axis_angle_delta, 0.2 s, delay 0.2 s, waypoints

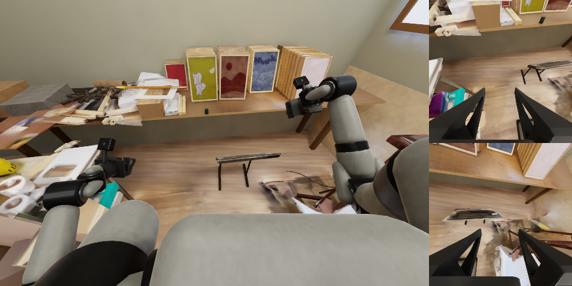R 592 -304 217, 68 -19 -71, 2 -96 27, 71. L 410 422 88, 82 -4 -57, -4 -100 0, 56. Base. Camera 66 59 547, 70 0 -71, 0 -100 0

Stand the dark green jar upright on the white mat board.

right position: 0.0 0.1 0.1; rotation: 0.04 -0.84 0.54 0.7; gripper: 7.2
left position: 0.0 0.0 0.0; rotation: 0.77 -0.64 0.04 0.4; gripper: 5.6
base: 1.7 -1.0 -0.2
